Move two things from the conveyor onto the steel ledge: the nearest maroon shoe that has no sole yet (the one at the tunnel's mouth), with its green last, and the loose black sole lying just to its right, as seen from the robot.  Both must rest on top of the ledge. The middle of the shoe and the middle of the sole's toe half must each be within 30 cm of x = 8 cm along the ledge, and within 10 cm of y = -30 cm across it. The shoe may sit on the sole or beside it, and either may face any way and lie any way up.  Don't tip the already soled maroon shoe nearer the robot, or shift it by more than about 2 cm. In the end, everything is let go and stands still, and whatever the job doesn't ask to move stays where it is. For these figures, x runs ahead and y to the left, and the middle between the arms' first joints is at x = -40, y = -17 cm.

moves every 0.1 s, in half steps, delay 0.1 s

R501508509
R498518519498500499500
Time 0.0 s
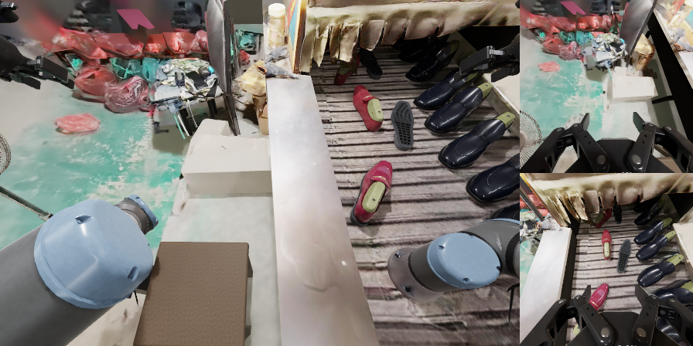C557 R631587373499587549600503497087 L368587378502588547600500496087

R499544548494498499500
R497566573492496499500
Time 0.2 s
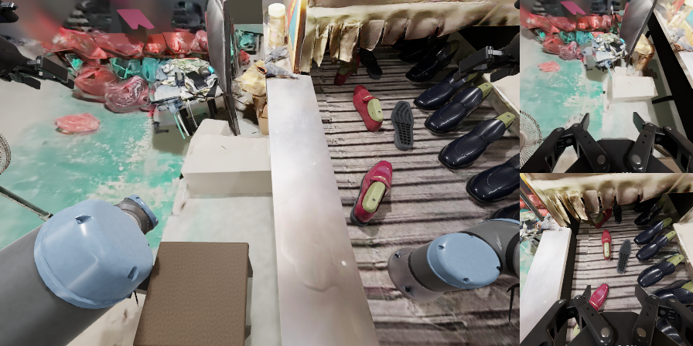C557 R631587374499587549600502497087 L368587378502588547600500496087

R496596605487494499500
R496620631484494497500
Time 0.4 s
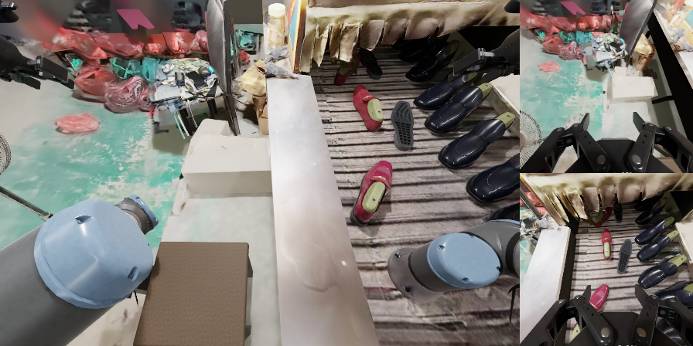C557 R631591377499588547600502497087 L368587378502588547600500496087

R496638651481492498500
R496648661481492498500
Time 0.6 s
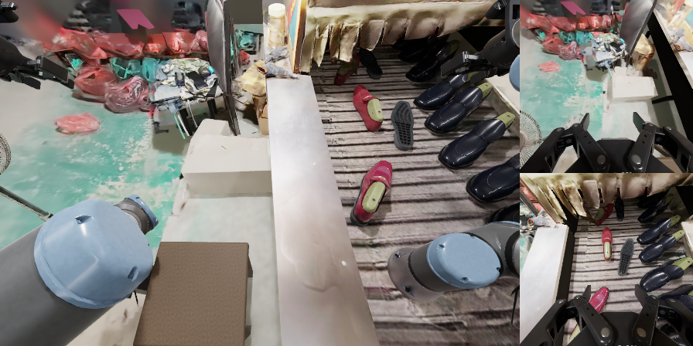C557 R631597385499590544600502499087 L368587378502588547600500496087

R496654666481492498500
R494654670481492498500
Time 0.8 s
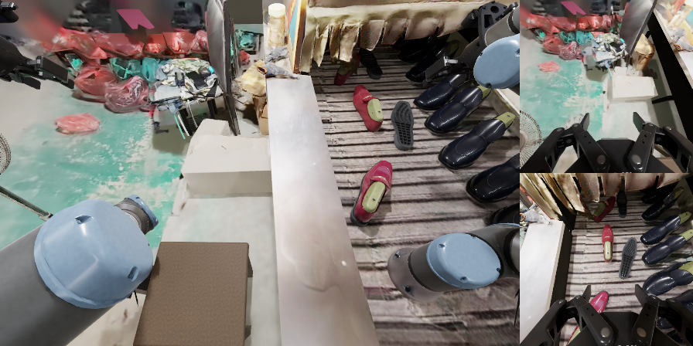C557 R631606394499591540600501500087 L368587378502588547600500496087

R496656670481492498500
R495656672481492498500
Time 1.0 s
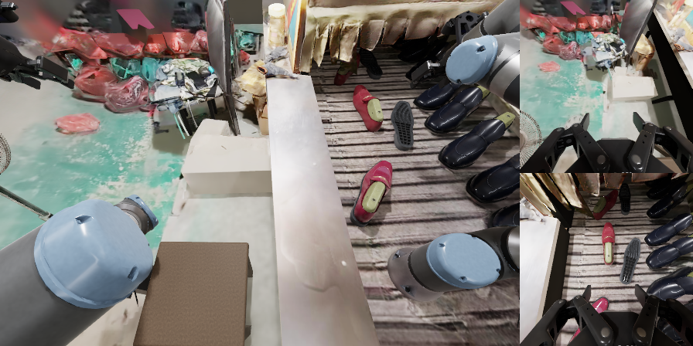C557 R630615404499593537600501502087 L368587378502588547600500496087

R495658672479492498500
R495658672479492498500
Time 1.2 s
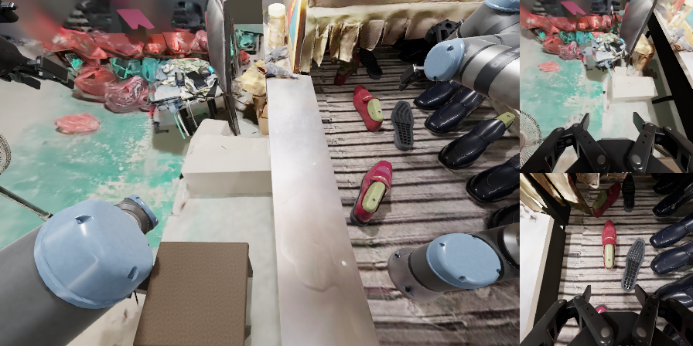C557 R630625415498594533600501503087 L368587378502588547600500496087

R494658671479492498500
R494658671481492498500
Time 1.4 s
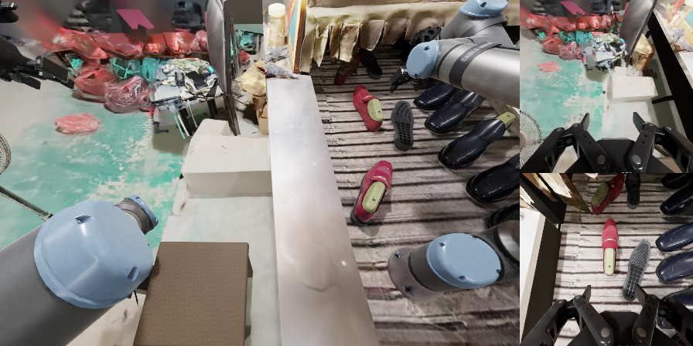C557 R630634425498596528600500505087 L368587378502588547600500496087

R495646659481492498500
R496634646483494499500
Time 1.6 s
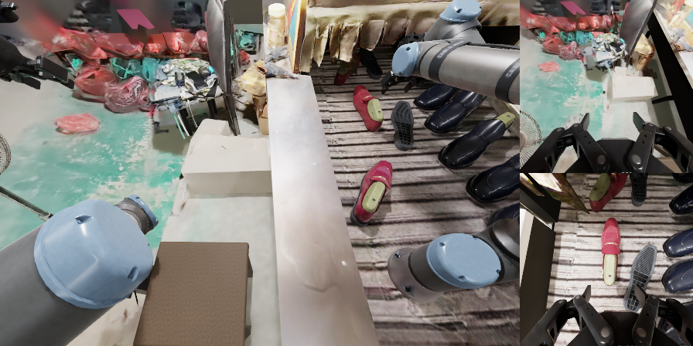C557 R629643435498597524600500507087 L368587378502588547600500496087

R498606617487494499500
R499582589489496500500
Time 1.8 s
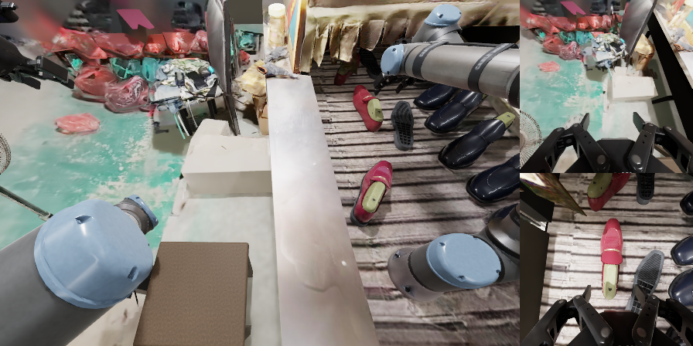C557 R629651444498598521600500508087 L368587378502588547600500496087

R499554558494498499500
R498532534
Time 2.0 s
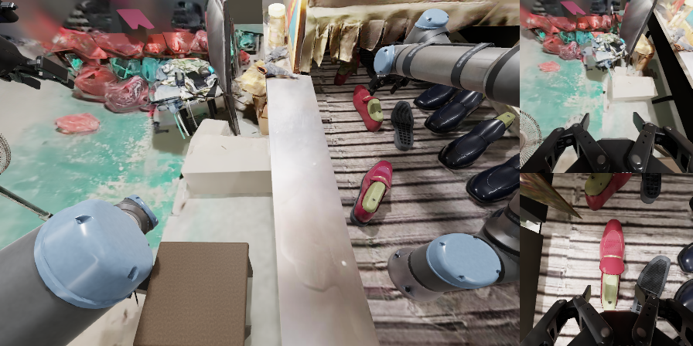C557 R629657450498598518600500509087 L368587378502588547600500496087

R499518517
R501508509
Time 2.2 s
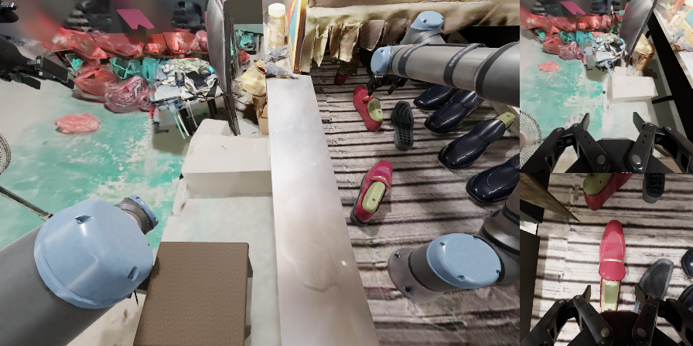C557 R629659452498598518600500509087 L368587378502588547600500496087

R500504504
hold
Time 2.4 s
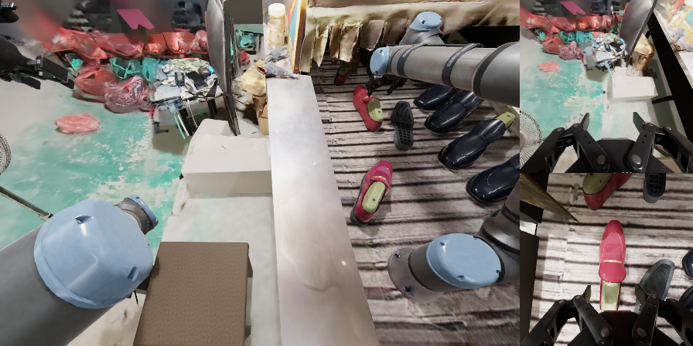C557 R629660453498598517600500509087 L368587378502588547600500496087

hold
R501512503
R502522505
R502546510
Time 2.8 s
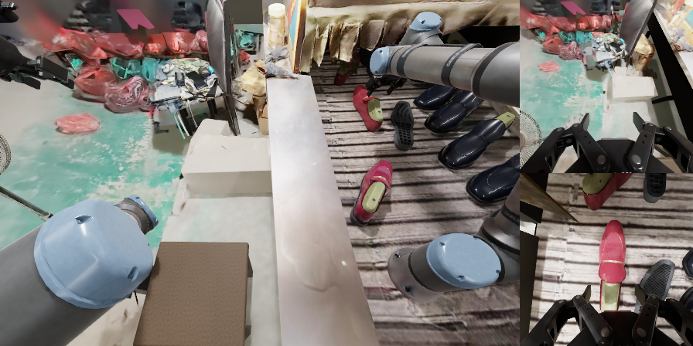C557 R629660453498598517600500509087 L368587378502588547600500496087

R503568512
R503584514
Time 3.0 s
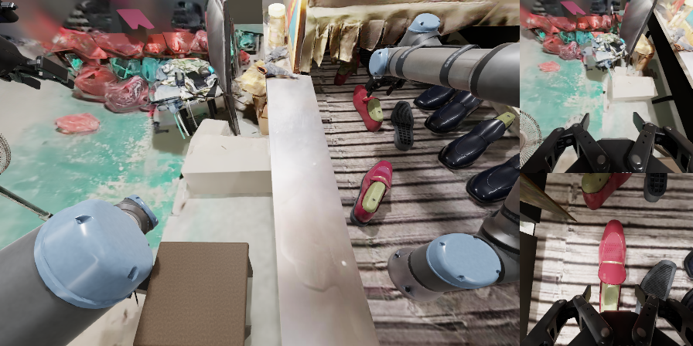C557 R629662454498598517600500509087 L368587378502588547600500496087

R501592513
R501590513
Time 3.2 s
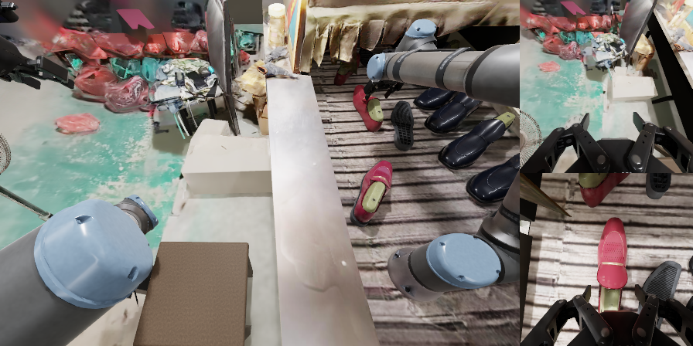C557 R629667455498598517600500509087 L368587378502588547600500496087

R499588513
R500572511
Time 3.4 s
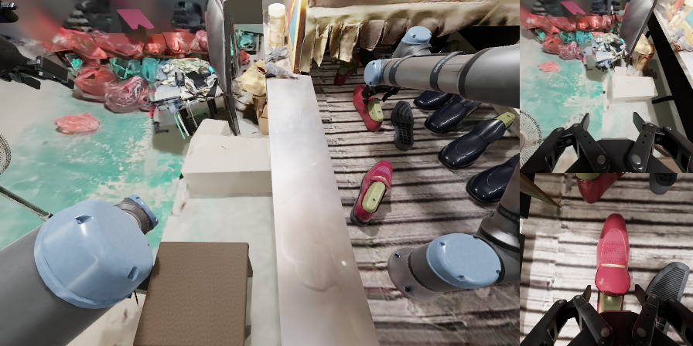C557 R629672456498598517600500509087 L368587378502588547600500496087

R501558509
R500540504
